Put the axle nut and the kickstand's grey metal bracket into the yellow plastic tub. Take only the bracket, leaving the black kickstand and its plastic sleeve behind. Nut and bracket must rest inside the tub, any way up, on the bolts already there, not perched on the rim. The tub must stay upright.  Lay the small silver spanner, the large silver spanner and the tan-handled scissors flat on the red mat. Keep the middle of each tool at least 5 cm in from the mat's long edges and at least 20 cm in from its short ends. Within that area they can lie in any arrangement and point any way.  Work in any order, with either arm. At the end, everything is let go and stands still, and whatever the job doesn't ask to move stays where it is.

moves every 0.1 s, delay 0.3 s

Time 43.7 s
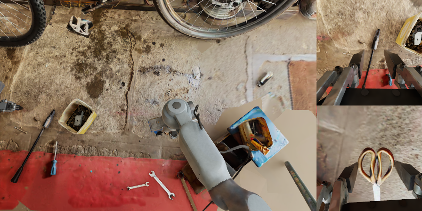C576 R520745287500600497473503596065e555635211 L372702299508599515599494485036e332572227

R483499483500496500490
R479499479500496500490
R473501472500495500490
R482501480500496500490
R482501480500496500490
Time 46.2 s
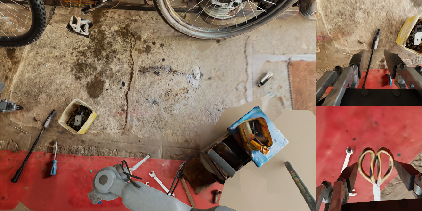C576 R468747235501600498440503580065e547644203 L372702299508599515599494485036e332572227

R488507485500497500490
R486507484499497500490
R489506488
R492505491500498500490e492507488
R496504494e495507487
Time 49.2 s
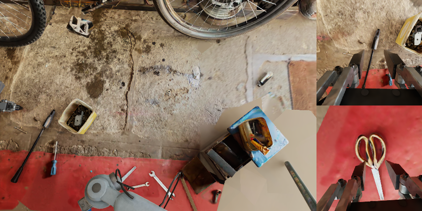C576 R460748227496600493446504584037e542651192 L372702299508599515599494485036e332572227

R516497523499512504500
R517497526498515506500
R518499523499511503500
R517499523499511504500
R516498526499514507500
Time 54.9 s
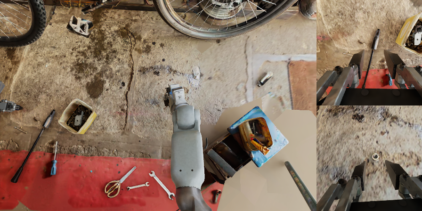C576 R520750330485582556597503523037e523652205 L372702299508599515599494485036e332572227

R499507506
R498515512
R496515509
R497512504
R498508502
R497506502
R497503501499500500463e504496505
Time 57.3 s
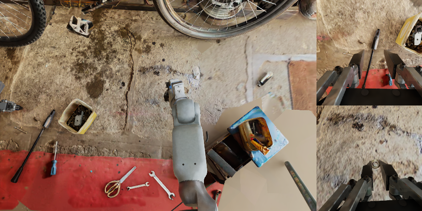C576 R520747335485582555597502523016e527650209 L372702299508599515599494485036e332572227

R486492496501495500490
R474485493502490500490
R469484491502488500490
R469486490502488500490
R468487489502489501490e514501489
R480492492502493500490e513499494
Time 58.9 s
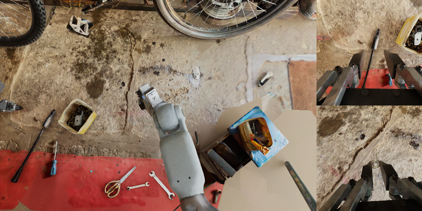C576 R484733324461577550581503559016e533651200 L372702299508599515599494485036e332572227

R465490489502490501490
R477494493501494501490
R477494494501495501490
R471492492501493500490e502497506
R463490489501491501490e502496508
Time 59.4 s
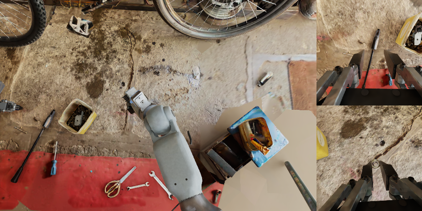C576 R471730319454576546573502569016e535650201 L372702299508599515599494485036e332572227

R478493494501494500490
R479495493501495501490
R471494491501494501490
R463492489501492501490
R476494493501495501490e501497507
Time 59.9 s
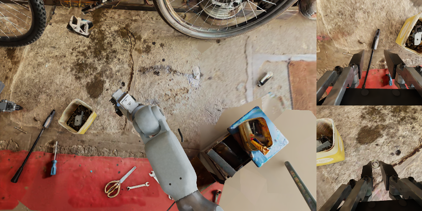C576 R459727316448575542565502576016e535650203 L372702299508599515599494485036e332572227

R478495493501496501490e501496507
R473495491501494500490
R464493489501493501490
R475494493501495501490
R478497492501496500490
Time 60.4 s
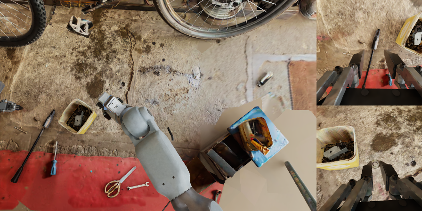C576 R445724311443573538557502582016e533649206 L372702299508599515599494485036e332572227

R472497491501496500490
R463496488500495501490e491496512
R477497493500497501490e499494512
R481501495501497499490
R473503492501497500490
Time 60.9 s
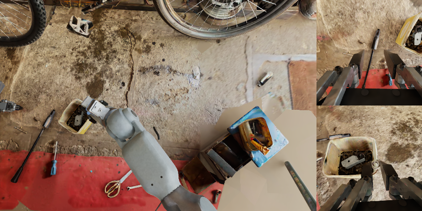C576 R429722306439572533550502587016e528649208 L372702299508599515599494485036e332572227

R464502488500496501490
R478502492
R483512495500498500490e493496509
R480521495e488496511
R478524491500498499490
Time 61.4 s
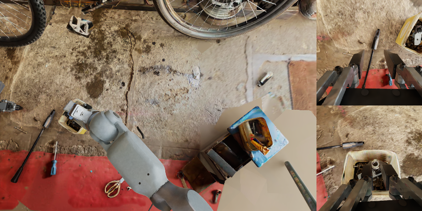C576 R415721301436571530545503589016e522649212 L372702299508599515599494485036e332572227

R488524494
R500523499
R505522501
R502517500e498496507
R500514499e500495508
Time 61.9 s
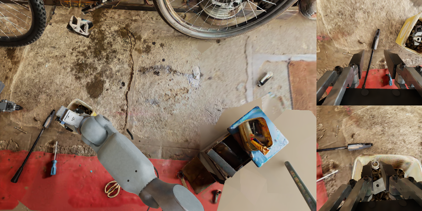C576 R406730299435571529543503590016e516648215 L372702299508599515599494485036e332572227

R502508501
R503507500
R501506500
R500508500
R500509500
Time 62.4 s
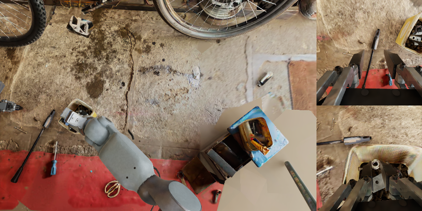C576 R407736299436571529543503590016e515647217 L372702299508599515599494485036e332572227

R501509499e499496506
R501506499e502495507
R503503501501499499514
R503502502501500499511
R503502501500500499508
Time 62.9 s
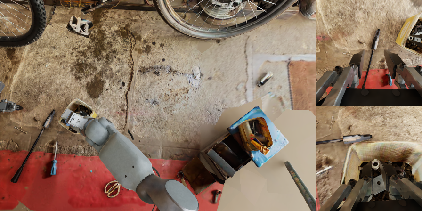C576 R406740299435571529543503590016e513646218 L372702299508599515599494485036e332572227

R503502500
R502501500
R502501500
hold
hold
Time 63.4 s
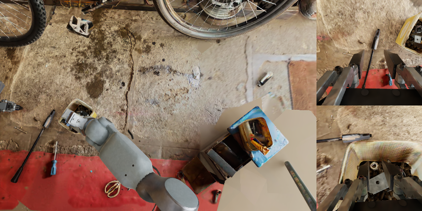C576 R407740299436571529543502590025e514645219 L372702299508599515599494485036e332572227

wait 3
R500484500
R500468500
R510456501
R521453498
R530466497
R526473495e538490497
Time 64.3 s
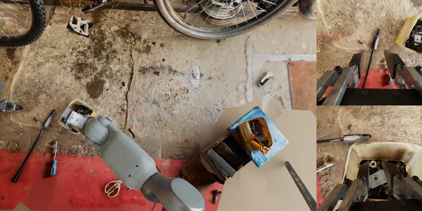C576 R409733298437572528543503590025e519645219 L372702299508599515599494485036e332572227

R526479493e536488498
R518486497
R517486497
R523483495
R529484497
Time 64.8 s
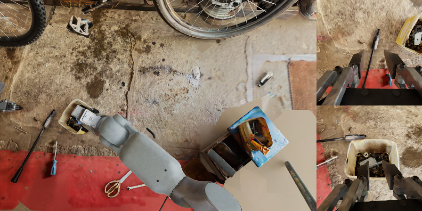C576 R424720297437572528543502590025e538641217 L372702299508599515599494485036e332572227

R518486497
R521480495e527484497
R532474494e536477495
R524482500
R503492499
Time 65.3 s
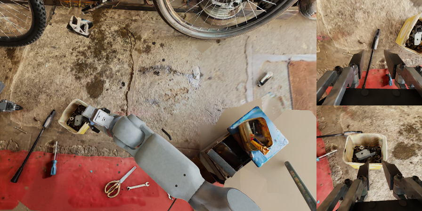C576 R436713295436572528543503590025e549637214 L372702299508599515599494485036e332572227

R495497497
R497498499
R498499499
R498499499
hold
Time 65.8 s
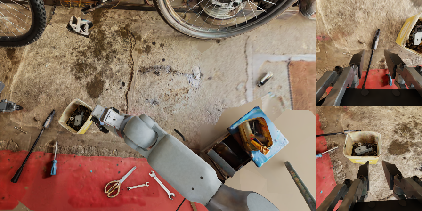C576 R444708295436572529543502590025e557632213 L372702299508599515599494485036e332572227

hold
hold
hold
hold
hold
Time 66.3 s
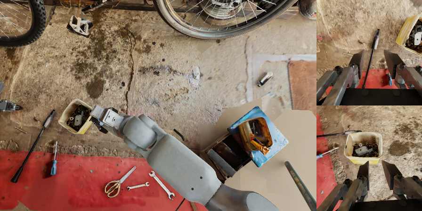C576 R443708294436571529543502590025e557632213 L372702299508599515599494485036e332572227

hold
hold
hold
hold
hold
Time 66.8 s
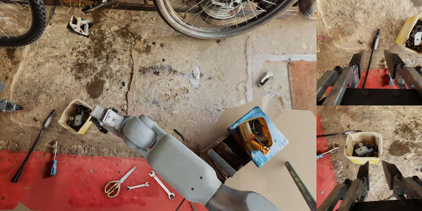C576 R443708294436571529543502590025e557632213 L372702299508599515599494485036e332572227

hold
hold
hold
hold
hold
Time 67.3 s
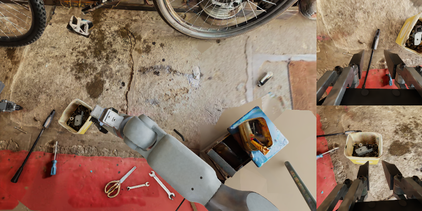C576 R443708294436571529543502590025e557632213 L372702299508599515599494485036e332572227

done
